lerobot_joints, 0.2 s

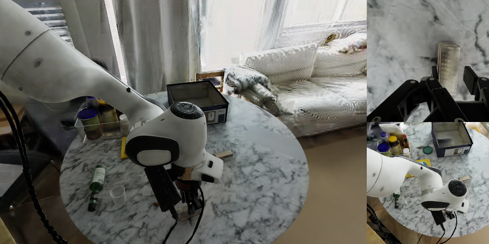R joints -18 33 -17 -109 17 141 -20, 515 -359 45, -1 1 -100, 46 89 1, 40. Camera 230 -571 602, 65 51 -57, 60 -80 -2
{"j1.pos": -18.1, "j2.pos": 32.8, "j3.pos": -17.5, "j4.pos": -109.4, "j5.pos": 16.6, "j6.pos": 140.8, "j7.pos": -19.7, "grip.pos": 45}

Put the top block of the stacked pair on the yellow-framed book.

{"j1.pos": -18.2, "j2.pos": 34.0, "j3.pos": -17.1, "j4.pos": -109.2, "j5.pos": 17.0, "j6.pos": 142.3, "j7.pos": -19.9, "grip.pos": 45}
